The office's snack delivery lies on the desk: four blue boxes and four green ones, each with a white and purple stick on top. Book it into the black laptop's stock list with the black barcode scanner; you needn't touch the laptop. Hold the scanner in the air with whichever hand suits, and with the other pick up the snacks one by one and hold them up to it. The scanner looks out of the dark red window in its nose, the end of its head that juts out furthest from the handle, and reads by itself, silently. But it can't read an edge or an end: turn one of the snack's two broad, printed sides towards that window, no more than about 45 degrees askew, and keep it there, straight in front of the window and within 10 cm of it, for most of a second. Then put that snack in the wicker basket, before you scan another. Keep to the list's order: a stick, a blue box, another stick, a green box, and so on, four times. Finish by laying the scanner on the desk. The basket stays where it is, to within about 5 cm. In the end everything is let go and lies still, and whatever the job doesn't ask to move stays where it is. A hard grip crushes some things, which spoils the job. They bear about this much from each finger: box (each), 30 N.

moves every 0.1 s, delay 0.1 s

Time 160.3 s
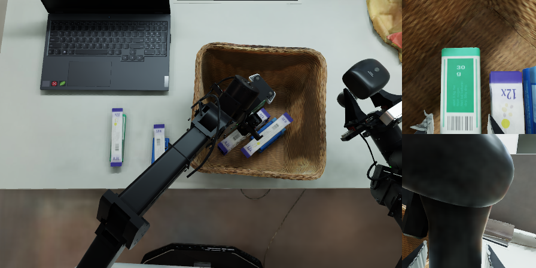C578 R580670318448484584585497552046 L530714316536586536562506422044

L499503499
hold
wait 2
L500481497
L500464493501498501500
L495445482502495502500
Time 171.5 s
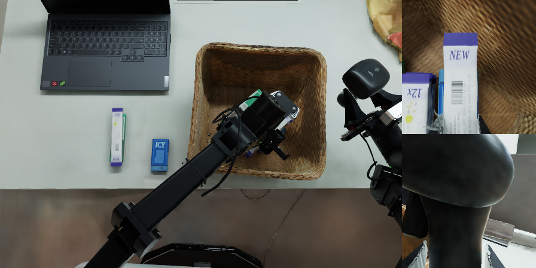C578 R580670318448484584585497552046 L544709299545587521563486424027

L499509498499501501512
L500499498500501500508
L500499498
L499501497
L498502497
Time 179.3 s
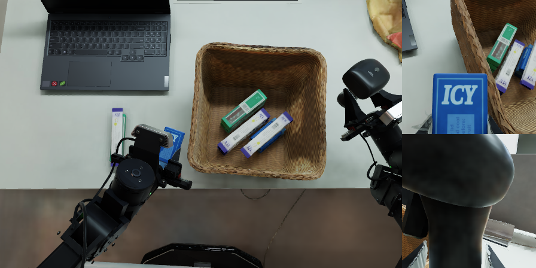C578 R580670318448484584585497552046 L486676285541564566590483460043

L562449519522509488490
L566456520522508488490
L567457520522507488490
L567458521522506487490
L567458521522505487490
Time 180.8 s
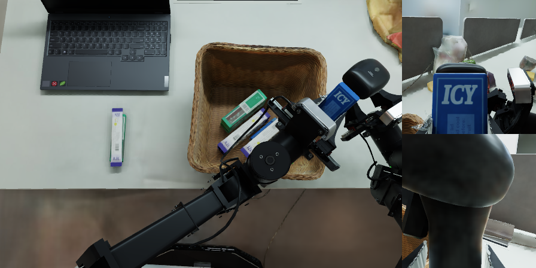C578 R580670318448484584585497552046 L563649297578501563563491423043

L497484502503498496490
L497484502503498496490
L497487502503498496490
L497493502502498498490
L498496501
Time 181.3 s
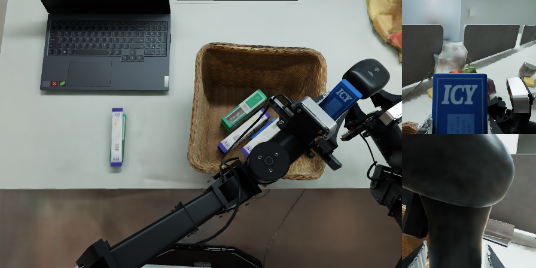C578 R580670318448484584585497552046 L562645298577496563563491423043

hold
hold
hold
L492510505496500505490
L484519509492501511490
L474534514487501519490
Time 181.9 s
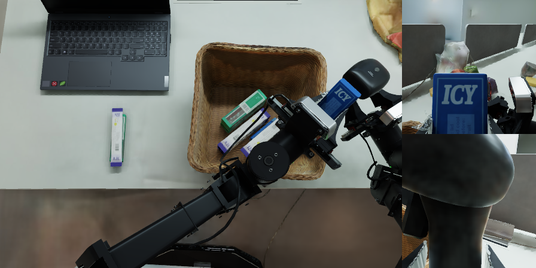C578 R580670318448484584585497552046 L561647298577500564564492423043

L466542519484501523490
L464550518482502526490
L464551515482502526490
L465550513482502526490
L466554513481502527490
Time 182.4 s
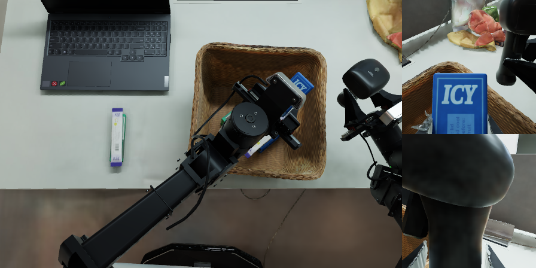C578 R580670318448484584585497552046 L545664309569540560566498425043

L468563511480503528490
L470566508480503527490
L475568505481502525490
L480569502482502523490
L486564499486501517490
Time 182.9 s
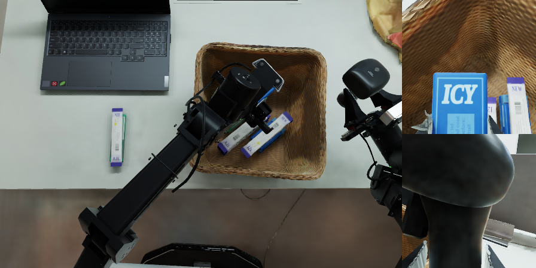C578 R580670318448484584585497552046 L532690317547576545565505424043

L492557495490501512490
L496539497495501506490
L499527499498500503490
L499515500499500501514
L499506500499500501513
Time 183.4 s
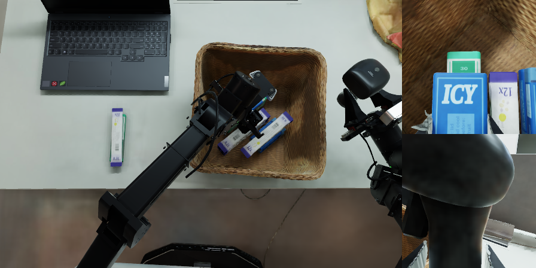C578 R580670318448484584585497552046 L530710316536586536563506422044

L499503499499500501509
L499504498
L498507497
L497507497
L498505497
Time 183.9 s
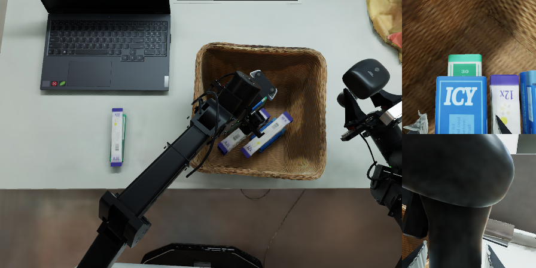C578 R580670318448484584585497552046 L530710317536586536563506422054

L499504498
L499502499
hold
hold
hold
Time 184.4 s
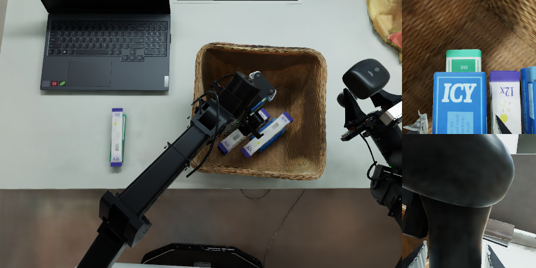C578 R580670318448484584585497552046 L529711316535587535563506422054

L500483496501498500500
L499465493502497500500
L494442484504492499500
L487430477505488499500
L470430476503483499500
L456438479501481498500
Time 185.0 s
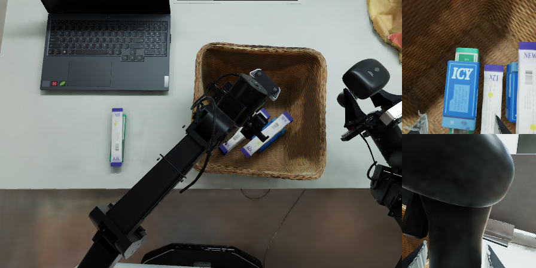C578 R580670318448484584585497552046 L526691310531585542570510429054

L440456483499479497500
L430467487498478497500
L427481490499478495500
L427491490499479495500
L429507492500480495496
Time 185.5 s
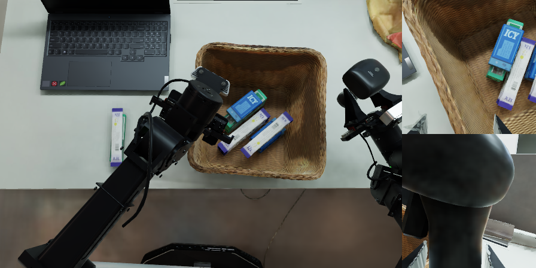C578 R580670318448484584585497552046 L496675303519586547589506454054

L431517493500481495500
L437529494501482496500
L442536495501483496500
L448543497501485497500
L450547498502486497500
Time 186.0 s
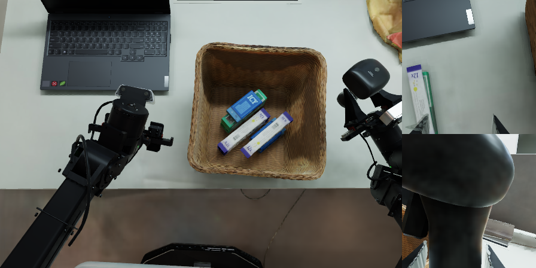C578 R580670318448484584585497552046 L463689299507587548598502482051

L456547499502487497500
L461546499503488497500
L476537502503492498500
L487529504503496498500
L496514506503498498500
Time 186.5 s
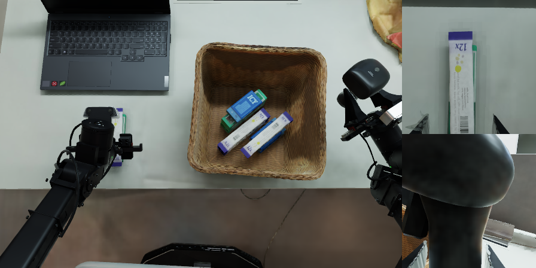C578 R580670318448484584585497552046 L443712297499588548600501501051

L500505503
L501498503
L501499502
L501499502
L501499502
hold
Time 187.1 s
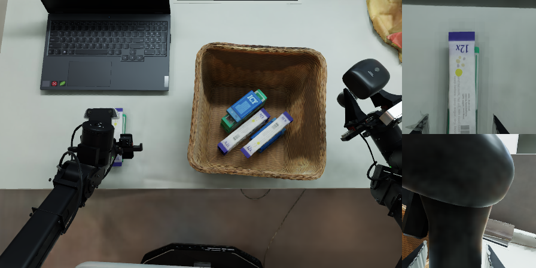C578 R580670318448484584585497552046 L443715298500587549600499501051

hold
hold
hold
L499510506500499500489
L499520511500498500489
L499522509500499500493
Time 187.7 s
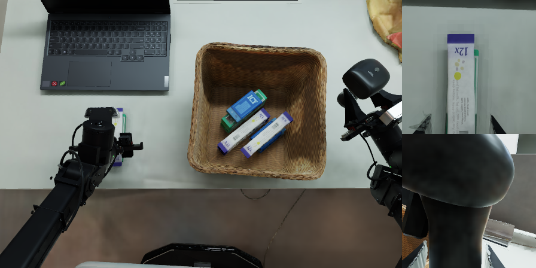C578 R580670318448484584585497552046 L443717300500587549600499502044

L500518504
L500509502
L500504501
hold
hold
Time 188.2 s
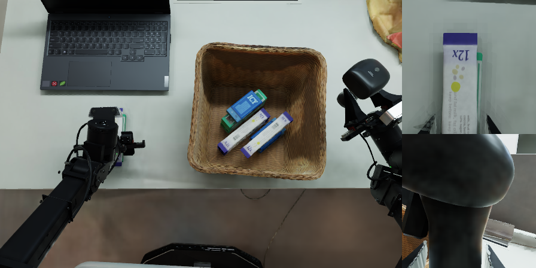C578 R580670318448484584585497552046 L443723301500587550600499503040

hold
hold
L500501499500500500480
L500500499500500500480
L500500499500500500488
L500501499500500500493
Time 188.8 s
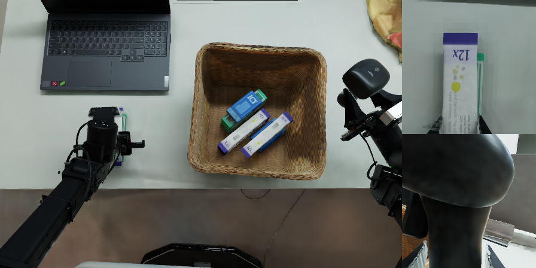C578 R580670318448484584585497552046 L443723302500586550600499503027

L501501499500500500493
L501501499500500500493
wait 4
L499488499
L499475499
L500468499
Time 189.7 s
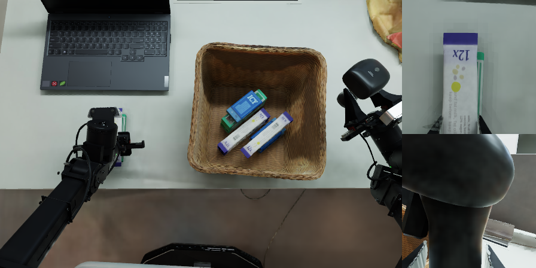C578 R580670318448484584585497552046 L443721301499587549600499503027

L500466502
L500479501
L500490501
L500495502
L500495503
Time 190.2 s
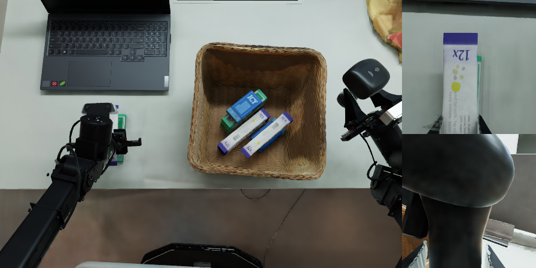C578 R580670318448484584585497552046 L443713300499587549600499503027

L500495503
L500495504
L500495504
L500496503
L500498501
L500498501
hold
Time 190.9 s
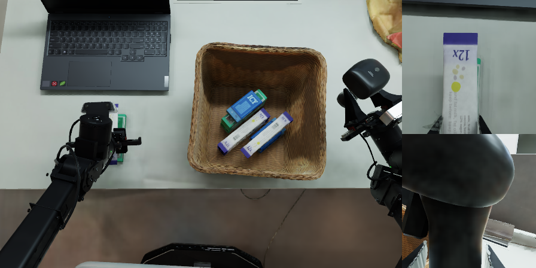C578 R580670318448484584585497552046 L443712301500587550600499503027

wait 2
L511487501503503499490
L524474501506507497490
L539459501510511494490
L548453500511513492490
L554450499512515492490
